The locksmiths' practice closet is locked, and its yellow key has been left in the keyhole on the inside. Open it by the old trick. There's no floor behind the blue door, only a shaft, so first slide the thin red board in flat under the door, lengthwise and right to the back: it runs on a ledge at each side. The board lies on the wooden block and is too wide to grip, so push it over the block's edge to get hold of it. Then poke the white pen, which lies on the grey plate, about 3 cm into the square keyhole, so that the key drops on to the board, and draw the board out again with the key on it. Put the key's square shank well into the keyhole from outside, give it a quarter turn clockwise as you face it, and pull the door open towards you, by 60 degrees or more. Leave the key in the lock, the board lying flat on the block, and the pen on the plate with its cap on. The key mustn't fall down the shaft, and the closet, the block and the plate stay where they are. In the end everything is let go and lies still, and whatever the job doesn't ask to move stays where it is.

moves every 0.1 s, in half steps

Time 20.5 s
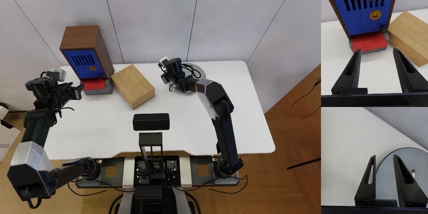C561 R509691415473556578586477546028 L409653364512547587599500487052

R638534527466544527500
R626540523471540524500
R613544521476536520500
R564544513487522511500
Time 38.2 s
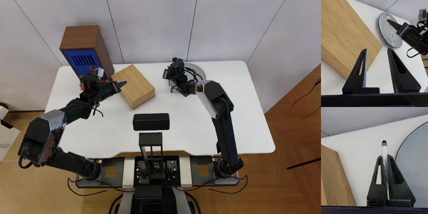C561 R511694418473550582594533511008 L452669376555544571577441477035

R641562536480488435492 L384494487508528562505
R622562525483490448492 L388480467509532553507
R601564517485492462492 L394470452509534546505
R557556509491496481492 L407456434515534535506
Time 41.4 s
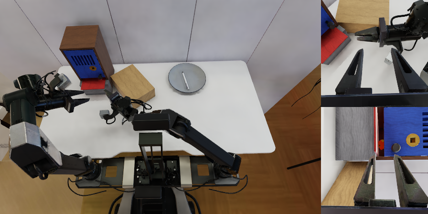C561 R426688375427503569500400505029 L421653348561558555567500426045

R473522528505496496500
R493496524
R502488518
R506498512
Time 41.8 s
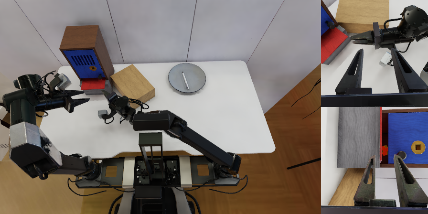C561 R423689377426502567500400504029 L421653348561558555567500426045

R506500509
R506502509
R506502509
R504500508
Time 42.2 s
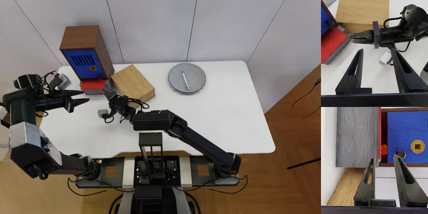C561 R423689377426502568500400504029 L421653348561558555567500426045

R502502504
hold
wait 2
R496500509
R492500519
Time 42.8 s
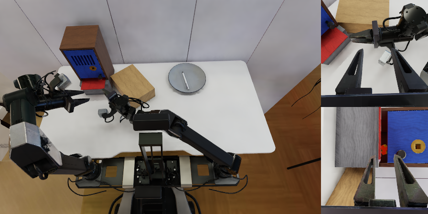C561 R423688379426502568500400504029 L421653348561558555567500426045

R485500536
R479504547
R483506542
R488504531
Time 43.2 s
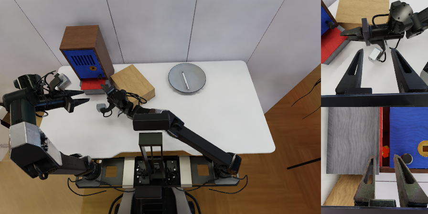C561 R420689386426503568500400504029 L421653348561558555567500426045

R492500514500500500470
R498496503499500502470
R500498500500500500484
hold
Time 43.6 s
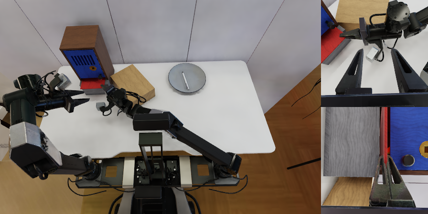C561 R419689387426502568500400504004 L421653348561558555567500426045

hold
hold
R500502486
R501500474
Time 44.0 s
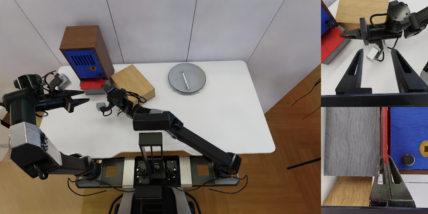C561 R419689387427502568500400503004 L421653348561558555567500426045

R500500466
R497500459497500500496
R496500468
R494502481
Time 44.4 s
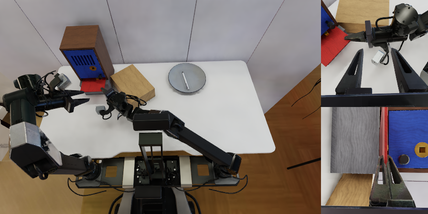C561 R420689382427503568500400504004 L421653348561558555567500426045

R496502499
R497500508
R499500519
R500502524
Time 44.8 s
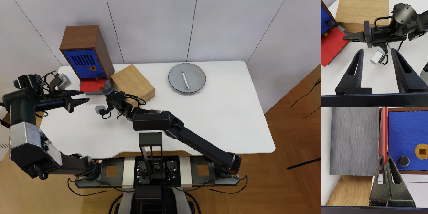C561 R419688383426503568499400504004 L421653348561558555567500426045

R502502528
R503502527
R503502517
R504502508
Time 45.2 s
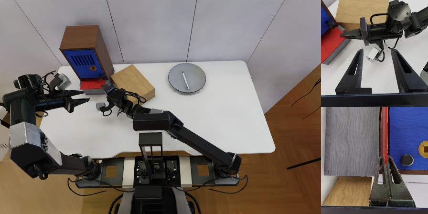C561 R419689387426503568500400504004 L421653348561558555567500426045

hold
hold
R500504503
R500502503
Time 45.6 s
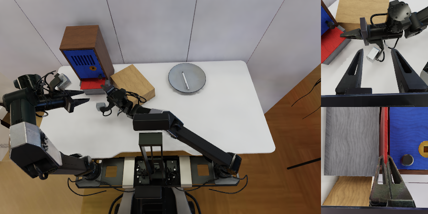C561 R419689387426503568500400504004 L421653348561558555567500426045

hold
hold
hold
R500506493504502501496
R502510484507502500496
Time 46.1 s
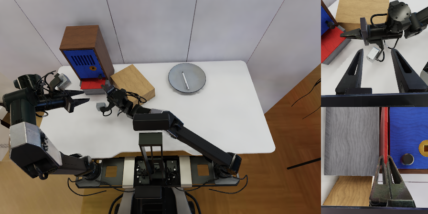C561 R420689387427501568501400503004 L421653348561558555567500426045

R500508466
R496504450
R496498436
R495498431
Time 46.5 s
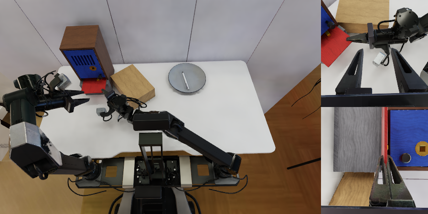C561 R420690380428501569500400501004 L421653348561558555567500426045

R495498438
R494498449
R496500468
R494500481
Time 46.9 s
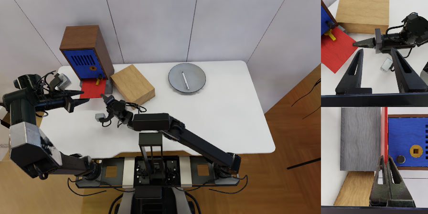C561 R421690374428501569500400501004 L421653348561558555567500426045

R495500487
R495498489
R495498489
R494500488
R495500489
R496500492
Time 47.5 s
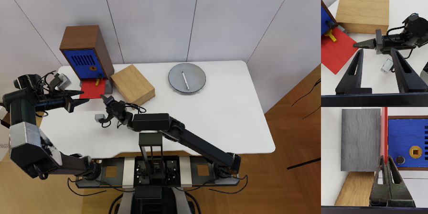C561 R420690373428501569500400501004 L421653348561558555567500426045

R498500496
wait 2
R500498483
R499496470497500500496
R502494442
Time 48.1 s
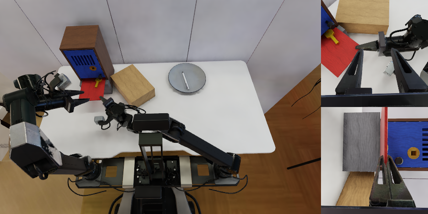C561 R420690368428501569500400502004 L421653348561558555567500426045

R503492423496502502496
R503488409
R504486405
R502480421498486499496
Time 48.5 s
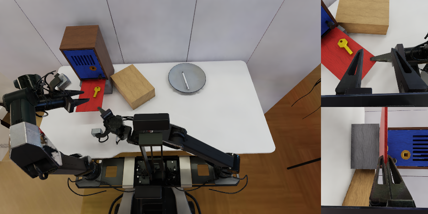C561 R421688351427503568499400504004 L421653348561558555567500426045

R500474441500472500496
R517472480503450502496
R532472510505436503496
R572482546506440502496 L504510505500504500500
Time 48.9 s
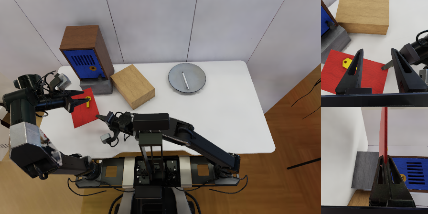C561 R423687343405505532496400503004 L421653348561558555567500426045

R597488557508442503496 L507520510500508500500
R610500546505440503496 L521550519500518500500
R611510537500440503496 L533576526500526500500
R612500533501446506496 L538592522496526499500
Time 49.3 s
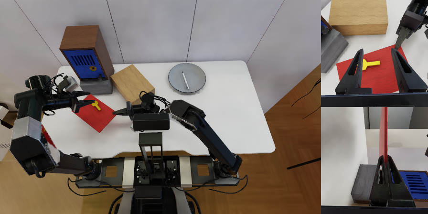C561 R443689346402504483496400501004 L425663352566557549559502419045

R611488534500452507496 L540594516494524498500
R583482532500470507496 L530570509497516498500
R552484530501486506496 L518550506497506498500
R526490516502494504496 L508524503
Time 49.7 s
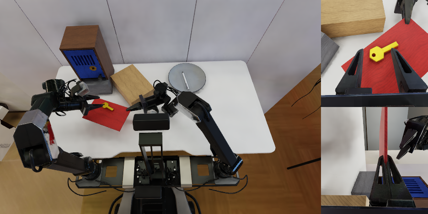C561 R457687349408501461498400502004 L429675354570557543552500415045

R509492511 L506510499
R505492511
R503492510
R503492510
R503492510
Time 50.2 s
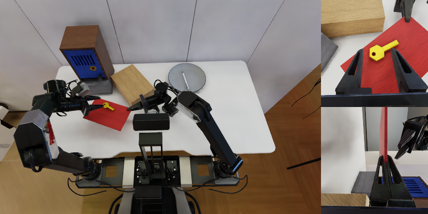C561 R457687349408501461498400502004 L429675354570557542552500414045

R503492507
R501494506
R500496503
hold
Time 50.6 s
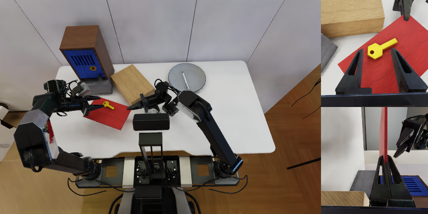C561 R458687350408500462499400501004 L430675354570557542551500414045

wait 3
L502510504500504500500
L505522506497508500500
L507536507496510499500
L507546510496510499500
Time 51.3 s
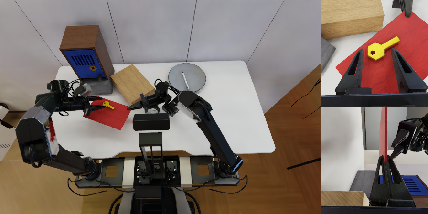C561 R458687350408500462499400501004 L430679355572558539547500412045

L507540507496506499500
L507530505
L504516501498500499460
L501506498498500499460
